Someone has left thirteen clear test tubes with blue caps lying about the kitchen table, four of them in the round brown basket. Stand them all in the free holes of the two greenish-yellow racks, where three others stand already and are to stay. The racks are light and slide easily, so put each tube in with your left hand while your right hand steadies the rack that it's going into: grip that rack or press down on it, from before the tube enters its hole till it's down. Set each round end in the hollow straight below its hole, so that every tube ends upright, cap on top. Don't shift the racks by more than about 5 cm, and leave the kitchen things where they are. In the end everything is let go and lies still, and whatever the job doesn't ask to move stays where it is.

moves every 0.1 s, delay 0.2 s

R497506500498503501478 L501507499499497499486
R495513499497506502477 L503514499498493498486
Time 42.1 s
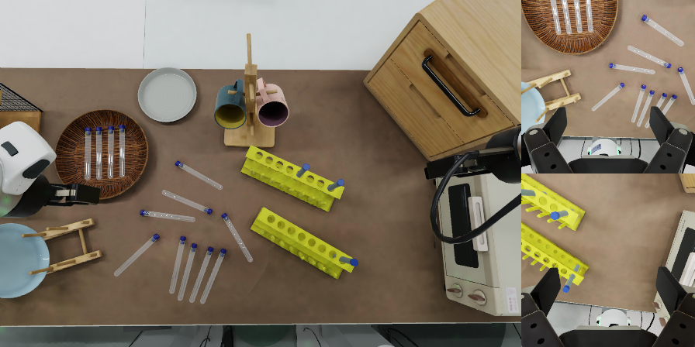C581 R589629271495600501599505512088e606587155 L416641259499600497600501502088e416585142

R489526499493511503460 L506528498496487496474
R484537498491516505471 L509539498495481494487
R486530499492513504478 L508532500496484495488
R484533499492514504467 L509535500496483494486
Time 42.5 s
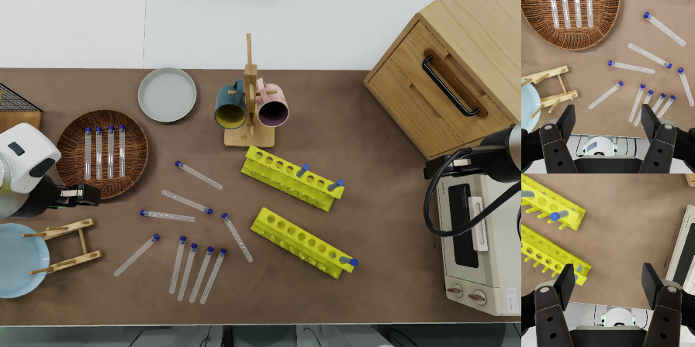C581 R587634271493600496600507504053e606588157 L417646258502600493599499511061e416585143

R482534499492516505478 L510537500496481494486
R484527499493513505478 L509529500497484495487
R482530500493514505473 L509534499496483495488
R481534500492516505480 L510537499496481494487
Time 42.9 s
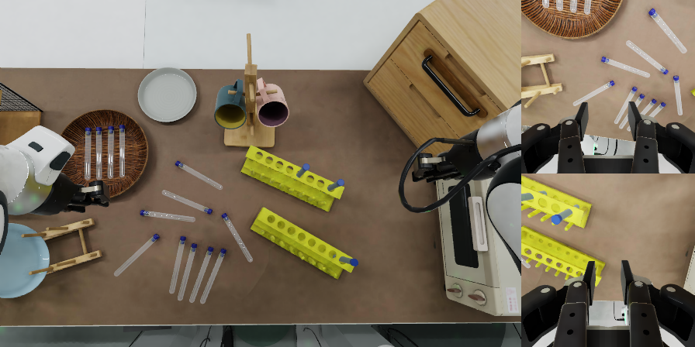C581 R583644270489599488599510490021e606589161 L419657257507599488596496527047e415586146

R484528501494514504480 L509530499497484495489
R483532501493515504495 L509535499497482494500
R482534501493517505500 L510537499496480494500
R484527500494514504500 L509530499497483495500
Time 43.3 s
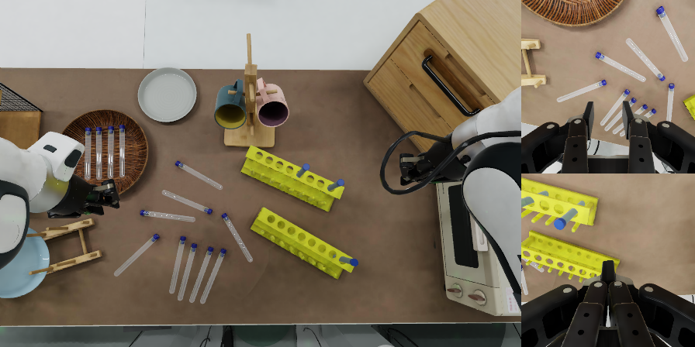C581 R579653270484597482597512477001e605590164 L421667257514598485591494541035e415586148

R483531500493515505500 L509534499496482495500
R482534500492517505500 L510537499496480494500
R486527500494515504500 L508529500497484495500
R486530500493516504500 L508532500496482495500
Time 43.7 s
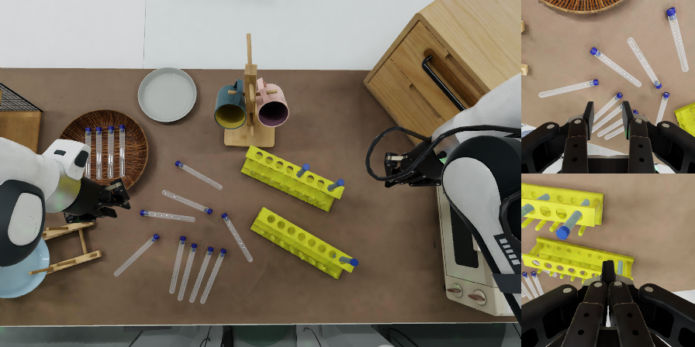C581 R574663270477595477592514463001e605591167 L424678256521596483582492556035e414586150

R485531500492518505500 L509533500495480494500
R484533500490520506500 L510536500495477494500
R484535500489522506500 L510538500494475493500
R486534500488522506500 L509536500494475493500
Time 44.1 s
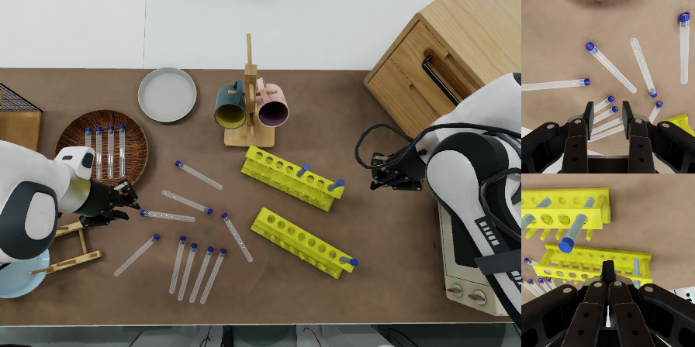C581 R570672269470592474585513449001e605593170 L426688255529594483571491570035e414587153

R487531500488522506500 L508533500494475493500
R491520500492517505500 L505522501496481495500
R492517501492517504500 L504518501495481496500
R492514500492517504500 L504515502495481496500
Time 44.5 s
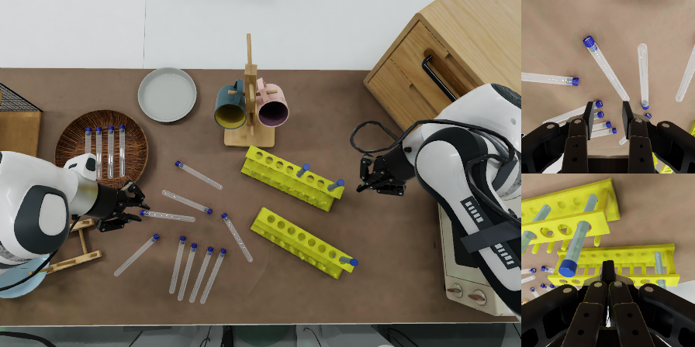C581 R566682269460586469573510433001e605595174 L428699254539591484553492584035e413588156

R493511500493515504500 L504512502496484496500
R494511500493515504500 L504513502496483496500
R495510500493515504500 L503512502497483496500
R495509500493515504500 L503511502497483496500
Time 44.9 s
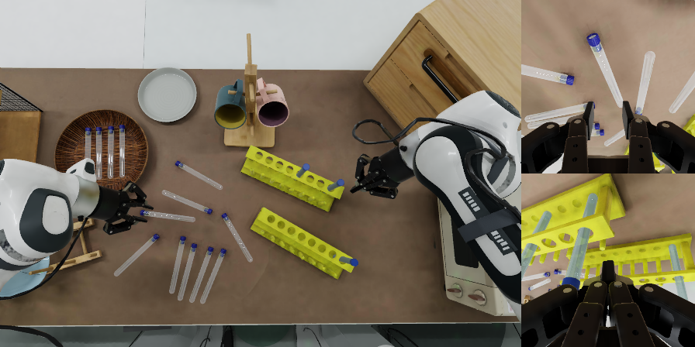C581 R564686269453583469564507423001e605596175 L429703254545588485539495592035e412589158

R497506500495512503500 L502507502498488497500
R497506500494512503500 L502506502497487497500
R497506500494513503500 L502506503497486497500
R497506501494513503500 L502506503497486497500
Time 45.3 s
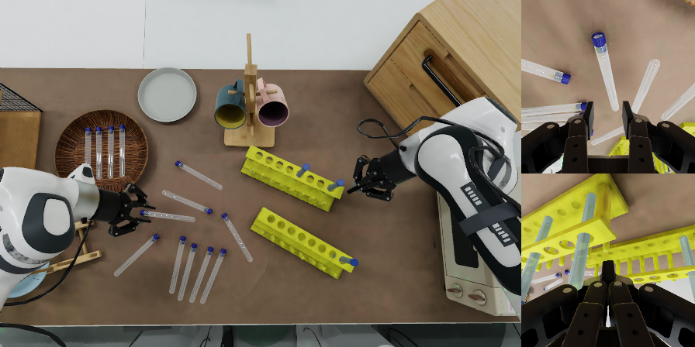C581 R563689268447579469555504417001e606596176 L430706254550586488527497596035e412589158

R497506501495511503500 L501506502497488497500
R497505501496510502500 L501505502498490498500
R498503501497507502500 L501503503499493499500
R498501501498506501500 L501502503500495499500
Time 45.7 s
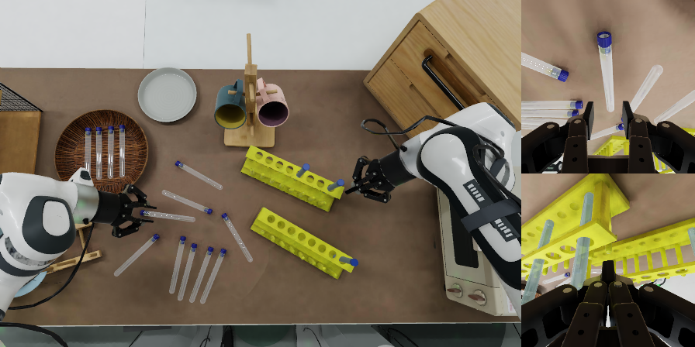C581 R562691268443576470547501412001e606596176 L431708254553584491517500599035e412589159

R499500501499504501500 L500500503500496500500
R499499501499504501500 L500500503500497500500
R499499501499504501500 L500499503501497500500
L500499503
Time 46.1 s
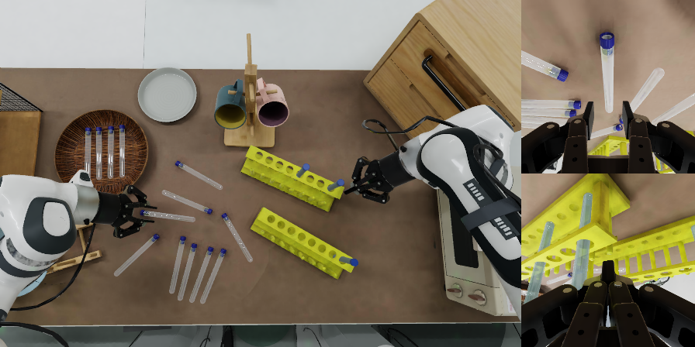C581 R562691268442576470545500411001e607596177 L431709254554584491515501599035e412589159

L500499502
hold
hold
hold
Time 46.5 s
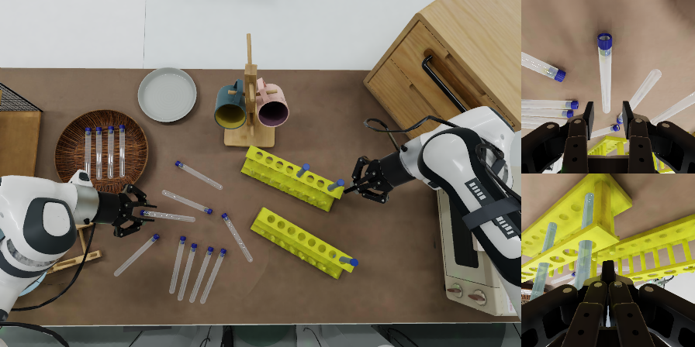C581 R562691269440575471543500410001e607596177 L431709255554584493513500599035e412589159

hold
hold
hold
hold
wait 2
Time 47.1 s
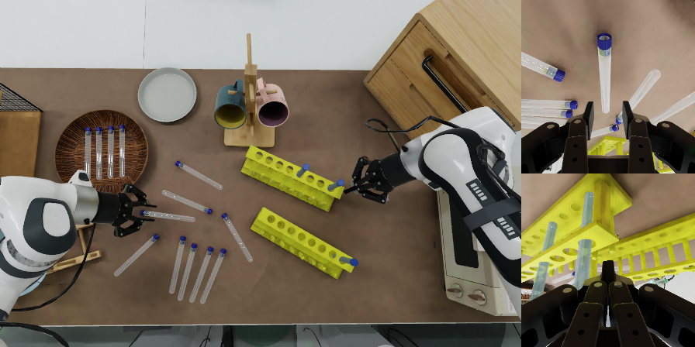C581 R562691268440575472543500410001e607596176 L431709255554584493512500599035e412589159

hold
hold
hold
hold
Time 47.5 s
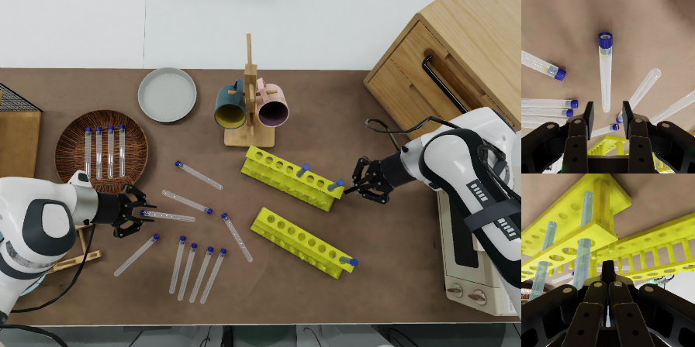C581 R562691268440575472543500410001e607596176 L430708254554584493512500599035e412589159

R498505500 L497509500
R495509498 L494518500
R492513497 L493521500
R489515496 L493522501
R489516497 L495523502
R491516498 L497525503
R494517500 L498526504501503499500
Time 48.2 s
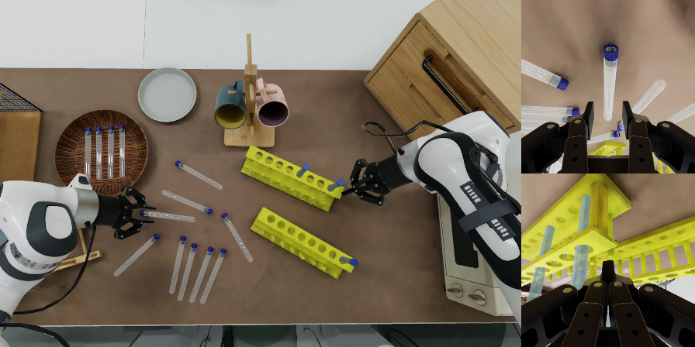C581 R560694267441575472542499409001e606596176 L429713253553584494510501599035e411589160

R496517501 L499526504501503499500
R496514503 L500521504501503499500
R496512503 L500519504501503499500
R496510503 L501516504501503499500
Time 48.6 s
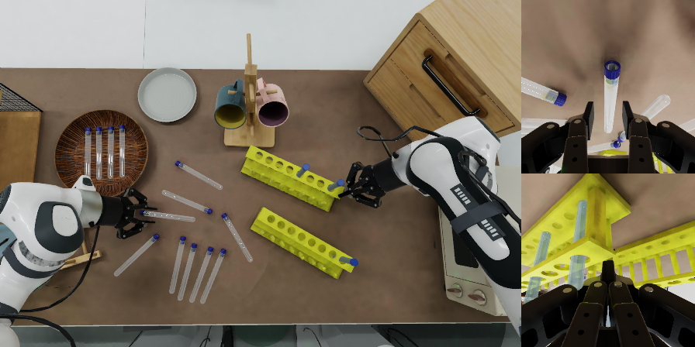C581 R560698266441576472541498409001e606596176 L428719253553584494510501599035e411591163

R496508503502498501500 L501513504
R496509503502498501500 L502513504
R496510502501497501500 L502513504
R496512501501497501500 L502512504
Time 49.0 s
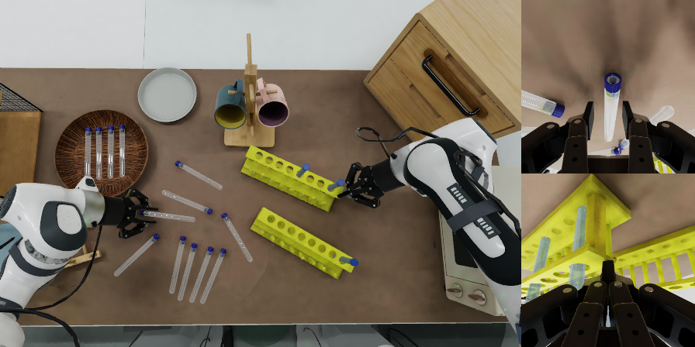C581 R560699266441576473540498408001e606597177 L428722253554584493511501599035e411592165

R496515501501497501500 L502512504
R496515501500497501500 L503510504
R496515501500497501500 L503508504501503499466
R496515501500497501500 L503507504501503499466
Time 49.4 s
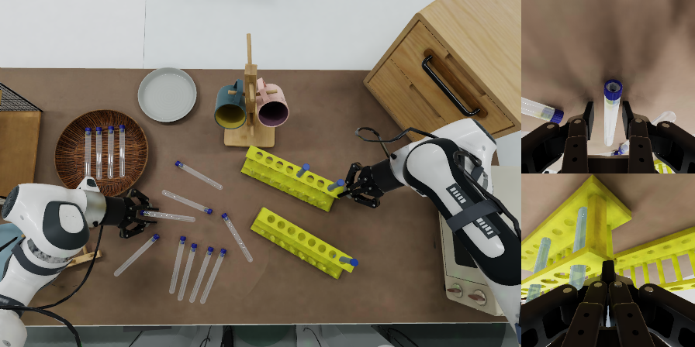C581 R560700266441576473540498409001e606597177 L428723253554584493510501599035e410592166

R496515501500497501500 L503507504501503499469
R496515501500497501500 L503507503501503499486
R496515501 L503507503501503499486
R496515501 L503507503500502499486
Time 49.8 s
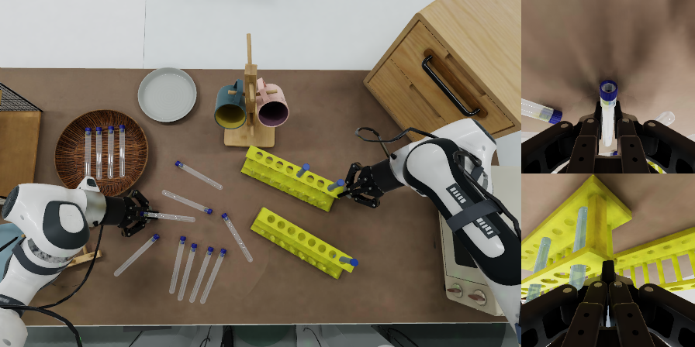C581 R560700266441576473541499409000e606597177 L428723254554584494511500599015e410592166

R496515501 L502507503
R496515501 L502507503
R496515501 L502507502
R496515501 L501507502
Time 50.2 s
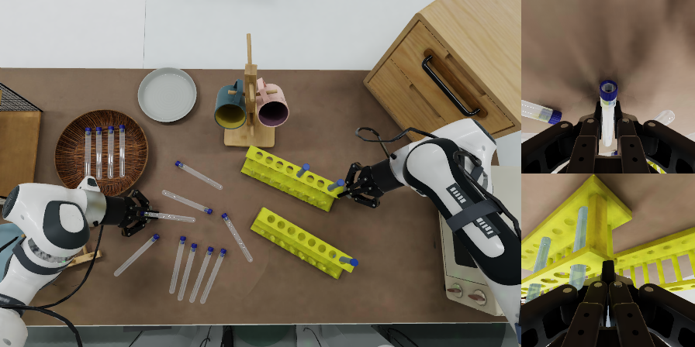C581 R560700266441576473541499409000e606597177 L428723254554584494512500599015e410592167

R496515501 L501507501
R496515501 L501507501
R496515501 L501507501
R496515501 L501507501
R496515501 L501507501
R496515501 L501507501
R496515501 L501507501
R496515501 L501497502
R496515501 L501486503500500500490
R496515501 L507472507500501501490
R496515501 L512458510501501502490
R496515501 L521446513503504506490
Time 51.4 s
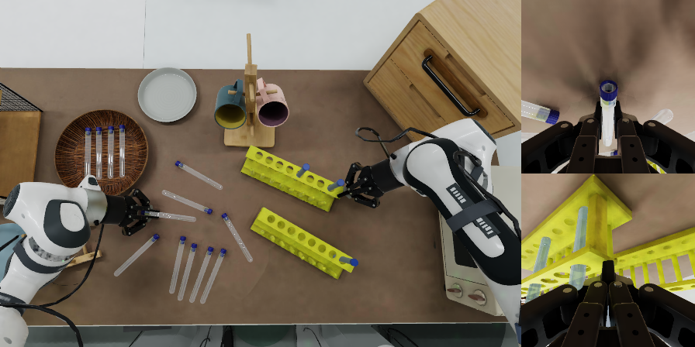C581 R560700266441576473541499409000e606597177 L429722255554584494513499599015e411592166

R496515501 L527439513504507511490
R496515501 L533438513506509516490
R496515501 L537439513508511519490
R496515501 L538444514509511520490
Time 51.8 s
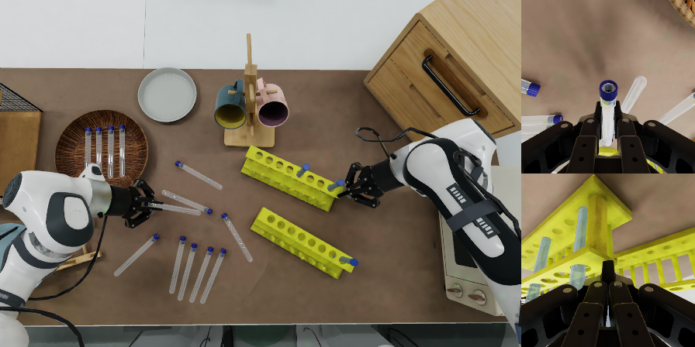C581 R560700266441576473541499409000e606597177 L436710262547588496520494598015e414590162

R496515501 L537449516511510521490
R496515501 L536454519512510520490
R496515501 L536456521512510520490
R496515501 L534460521512509519490
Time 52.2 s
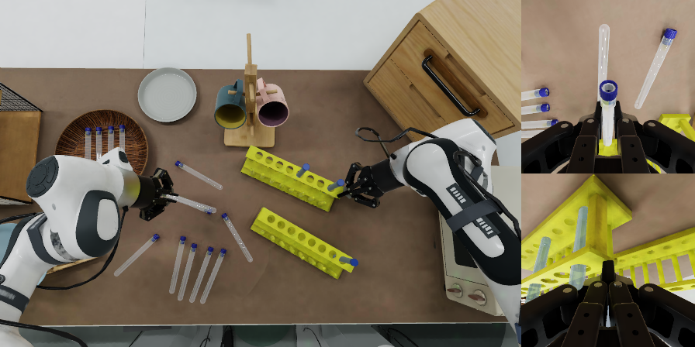C581 R560700266441576473541499409000e606597177 L451697267530595500535489593015e418588157

R496515501 L532463521512508518490
R496515501 L525469519510505515490
R496515501 L524472520510505514490
R496515501 L524473522511505514490
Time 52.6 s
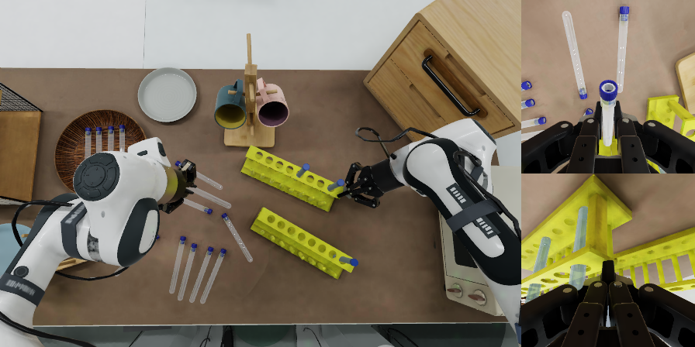C581 R560700266441576473541499409000e606597177 L463687271514599508549486586015e422588156

R496515501 L520476521510504513490
R496515501 L524476522511505514490
R496515501 L526475524512506515490
R496515501 L520478521510503512490
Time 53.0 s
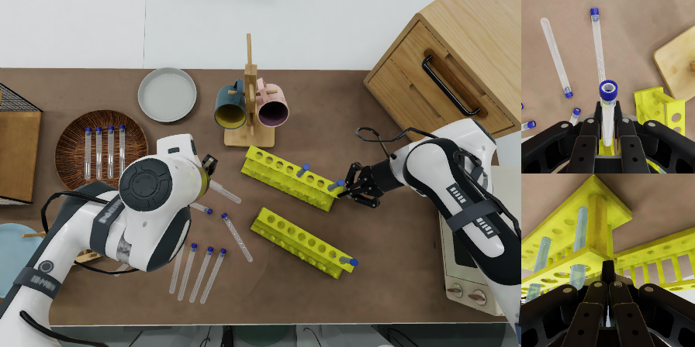C581 R560700266441576473541499409000e606597177 L472682276503599517559484580015e424589157

R496515501 L522477521511504513490
R496515501 L522476522512505515490
R496515501 L524474524514506517490
R496515501 L527474523515506518490
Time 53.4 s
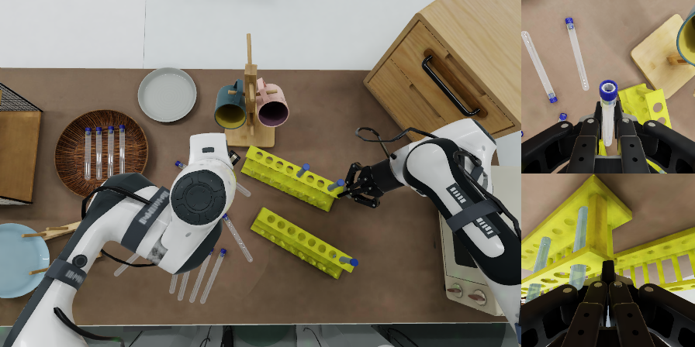C581 R560700266441576473541499409000e606597177 L482678281494596528568484571015e428591160

R496515501 L525475522516506518490
R496515501 L522476522516506518490
R496515501 L517477522517505518490
R496515501 L515477522517505518490
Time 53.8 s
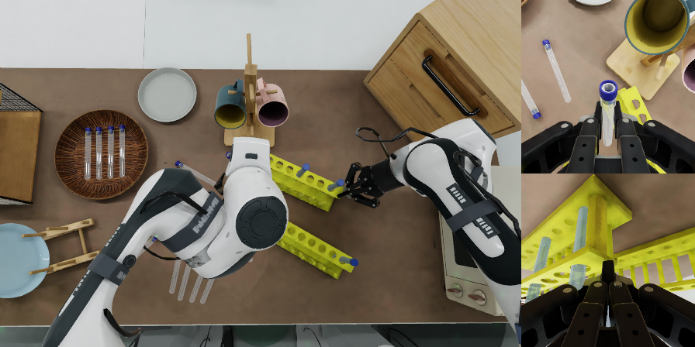C581 R560700266441576473541499409000e606597177 L493674286484589543579486559015e432593163

R496515501 L512478521518504518490
R496515501 L510478520519504517490
R496515501 L507479519519504517490
R496515501 L505480518520504517490
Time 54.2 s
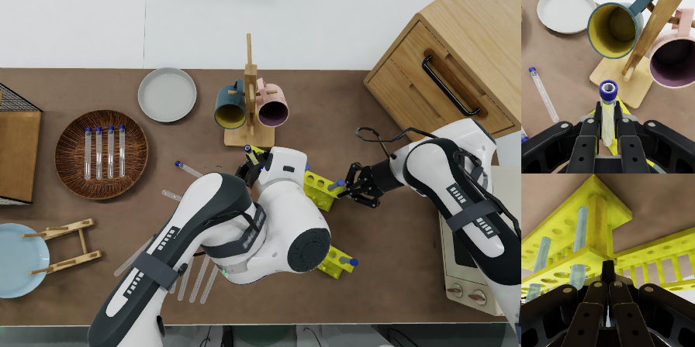C581 R560700266441576473541499409000e606597177 L501672290476577559587492548015e437595166

R496515501 L501482517519502515490
R496515501 L499484516517501513490
R496515501 L495487514514499509490
R496515501 L492489513511497506490
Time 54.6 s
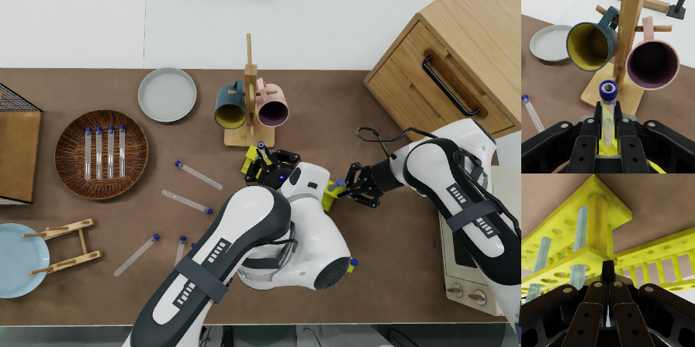C581 R560700266441576473541499409000e606597177 L506672292471564572592499538015e440597167

R496515501 L490490511509496503490
R497515501 L488493510507495502490
R497515501 L488496509506495501490
R497515501 L487498508506495500490
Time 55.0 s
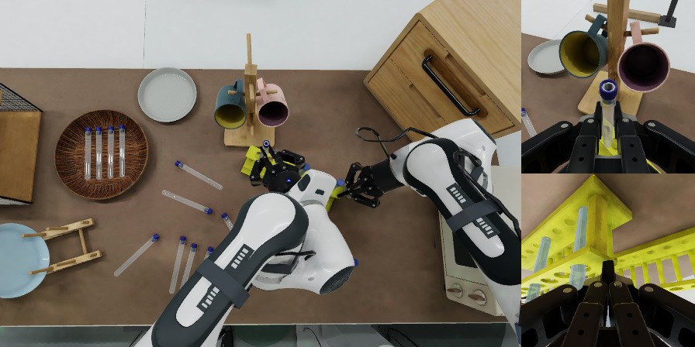C581 R560700266441576473541499409000e606597177 L507672294470558576593502536015e442598168

R497515501 L487498507505494500490
R497515501 L487498507505494500490
R497515501 L487498506504494500490
R497515501 L487498506504494500490
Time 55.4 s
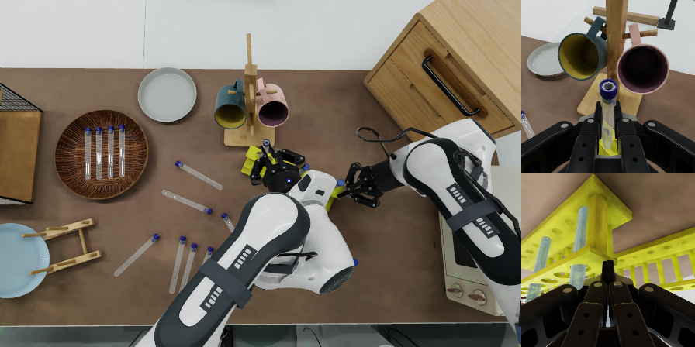C581 R560700266441576473541499409000e606597177 L507672294470557576593501536015e442598168

R497515501 L488498506504494500490
R497515501 L488498506504494500490
R497515501 L489498506504495500490
R497515501 L492498504502497501490
R497515501 L495498502
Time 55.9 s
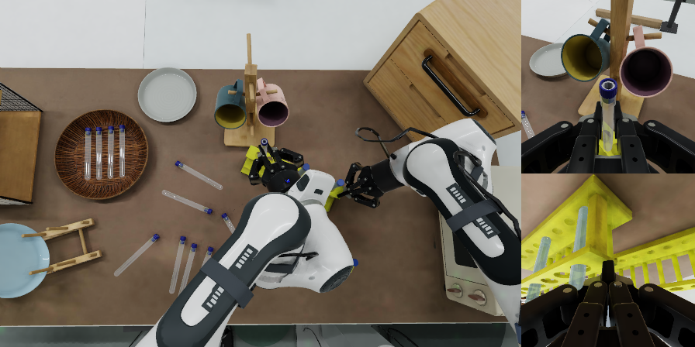C581 R560700266441576473541499409000e606597177 L506672295468556577592500539015e442599168

R497515501 L497497500
R497515501 L499497500
R497515501 L500497499
R497515501 L500497499
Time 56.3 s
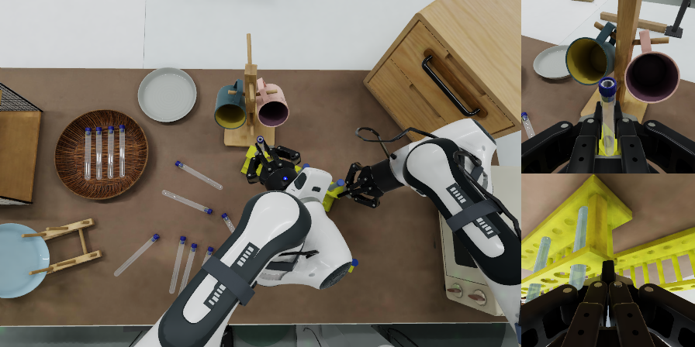C581 R560700266441576473541499409000e606597177 L504672296466555577591500541015e443599169

R497515501 L500497499
R497515501 L501497499
R497515501 L501497499
R497515501 L501497499
R497515501 L501497499
R497515501 L501497499
R497515501 L501497499
R497515501 L501501498
R497515501 L501505497
R497515501 L500509497
R497515501 L500514497
R497515501 L500518498
R497515501 L500523498
R497515501 L499528498
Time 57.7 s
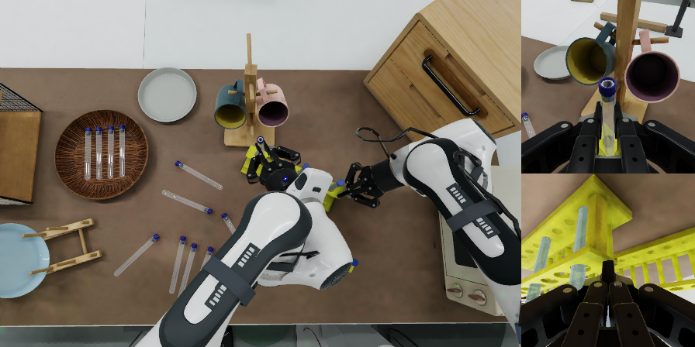C581 R560700266441576473541499409000e606597177 L504672296466554577592501540015e443599169

R497515501 L499533498
R497515501 L498539498500499498490
R497515501 L498544498
R497515501 L499550497
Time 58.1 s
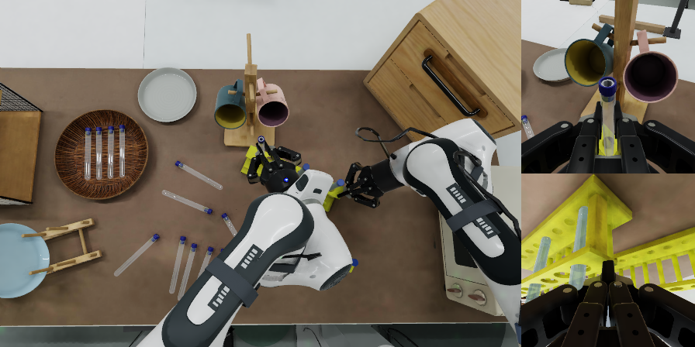C581 R560700266441576473541499409000e606597177 L505672296466552578592502539015e443599169

R497515501 L499556495498499497490
R497515501 L500561493497499497490
R497515501 L500567492495499497490
R497515501 L501566489494499496490
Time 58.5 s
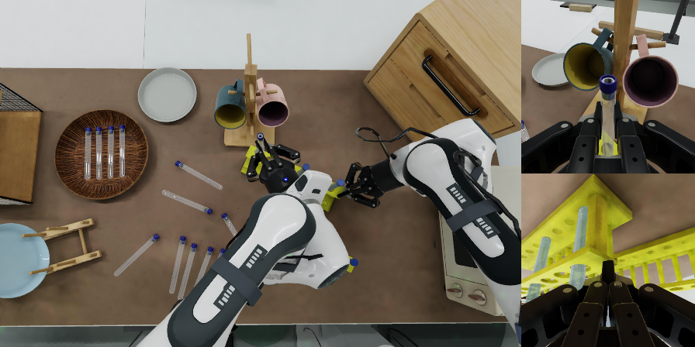C581 R560700266441576473541499409000e606597177 L504673298466548580592501539015e444600169

R497515501 L501571488493499496490
R497515501 L502570486492499496490
R497515501 L502570485492499496490
R497515501 L503569484491499495490
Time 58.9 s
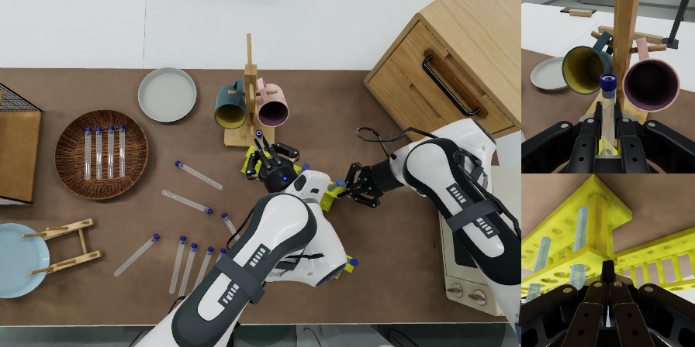C581 R560700266441576473541499409000e606597177 L504673299465546582592500539015e444600170

R497515501 L504569483491499495490
R497515501 L504569483491499495490
R497515501 L504569483491499495490
R497515501 L504569483491499495490
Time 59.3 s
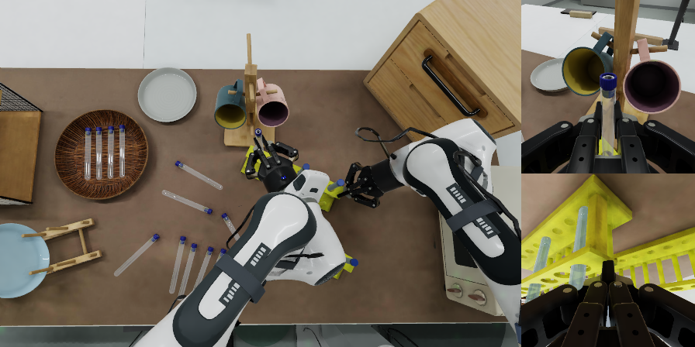C581 R560700266441576473541499409000e606597177 L503673300465546582592500539015e444600170

R497515501 L504569483491499496490
R497515501 L504569483490499496490
R497515501 L504569483490499496490
R497515501 L504569483490499496490
R497515501 L505569483490499496490
R497515501 L505569482490499496490
R497515501 L500500500500500500490
R497515501
R497515501 L500496500
R497515501 L500496500
R497515501 L500492500
R497515501 L500488499501501500490
R497515501 L500484498504503501490
R497515501 L500483496507505502490
R497515501 L500484494511508503490
R497515501 L499488492512509503490
